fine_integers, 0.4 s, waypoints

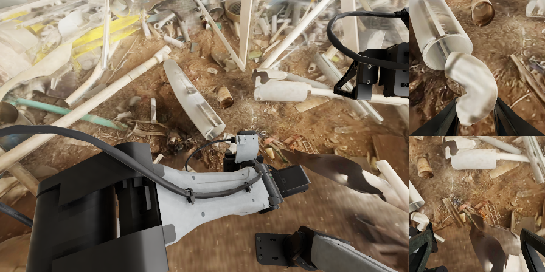R 278 -273 317, 49 1 -87, 0 -100 -2, 98. L 248 -72 68, 78 16 -60, 16 -99 -5, 39. Camera 54 2 544, 45 4 -89, 5 -100 -1
27760,-27312,31730,-30242,61,-7948,9820,24767,-7196,6810,-27056,-1875,-13404,3900

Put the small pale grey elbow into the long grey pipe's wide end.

27756,-27309,31736,-30241,59,-7948,9820,25970,-6902,5295,-25263,-4202,-13966,2802
